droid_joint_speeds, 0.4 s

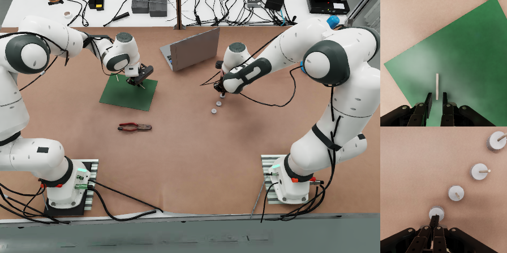R joints 14 21 17 -133 -12 154 42, 437 -248 39, -1 0 -100, -1 -100 0, 3. L joints 0 38 -28 -114 32 145 82, 527 234 15, 0 0 -100, -73 69 0, 22. Camera -222 -25 1076, 40 -3 -91, -3 -100 2

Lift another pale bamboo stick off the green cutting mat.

[0.00, 0.00, 0.00, 0.00, 0.00, 0.00, 0.00, 0.63, 0.00, 0.00, 0.00, 0.00, 0.00, 0.00, 0.00, 1.00]
